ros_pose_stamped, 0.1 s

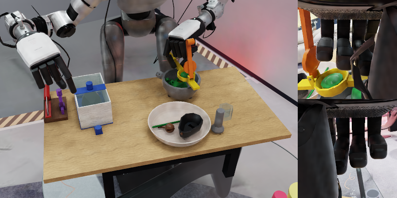R 209 -294 360, 16 39 -91, 91 31 29, 44, tips 6 84 207, -10 178 199, -14 78 131, -32 79 122, -51 87 115. L 61 85 272, -8 -16 -98, -19 97 -14, 15, tips -57 -100 196, -69 -159 185, -50 -79 119, -66 -78 108, -83 -83 96. Camera 949 -281 874, -76 22 -62, 28 96 0
right_pose: {position: {x: 0.2094, y: -0.2940, z: 0.3600}, orientation: {x: -0.549, y: -0.809, z: -0.208, w: 0.045}}
right_gripper: {position: 0.0437}
right_thumb: {thumb_x: 0.0057, thumb_y: 0.0844, thumb_z: 0.2070}
right_index: {index_x: -0.0100, index_y: 0.1781, index_z: 0.1990}
right_middle: {middle_x: -0.0143, middle_y: 0.0783, middle_z: 0.1308}
right_ring: {ring_x: -0.0317, ring_y: 0.0794, ring_z: 0.1218}
right_little: {little_x: -0.0515, little_y: 0.0871, little_z: 0.1153}
left_pose: {position: {x: 0.0609, y: 0.0849, z: 0.2721}, orientation: {x: 0.094, y: -0.991, z: 0.077, w: 0.050}}
left_gripper: {position: 0.0152}
left_thumb: {thumb_x: -0.0570, thumb_y: -0.0998, thumb_z: 0.1959}
left_index: {index_x: -0.0694, index_y: -0.1594, index_z: 0.1849}
left_middle: {middle_x: -0.0497, middle_y: -0.0793, middle_z: 0.1191}
left_ring: {ring_x: -0.0656, ring_y: -0.0785, ring_z: 0.1081}
left_little: {little_x: -0.0832, little_y: -0.0832, little_z: 0.0957}

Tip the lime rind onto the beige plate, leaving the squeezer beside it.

right_pose: {position: {x: 0.2095, y: -0.2941, z: 0.3601}, orientation: {x: -0.549, y: -0.808, z: -0.208, w: 0.045}}
right_gripper: {position: 0.0539}
right_thumb: {thumb_x: 0.0057, thumb_y: 0.0847, thumb_z: 0.2071}
right_index: {index_x: -0.0100, index_y: 0.1780, index_z: 0.1991}
right_middle: {middle_x: -0.0143, middle_y: 0.0783, middle_z: 0.1307}
left_pose: {position: {x: 0.0793, y: 0.0625, z: 0.2732}, orientation: {x: 0.067, y: -0.993, z: 0.074, w: 0.054}}
left_gripper: {position: 0.0000}
left_thumb: {thumb_x: -0.0570, thumb_y: -0.0996, thumb_z: 0.1958}
left_middle: {middle_x: -0.0497, middle_y: -0.0793, middle_z: 0.1190}
left_ring: {ring_x: -0.0656, ring_y: -0.0784, ring_z: 0.1080}
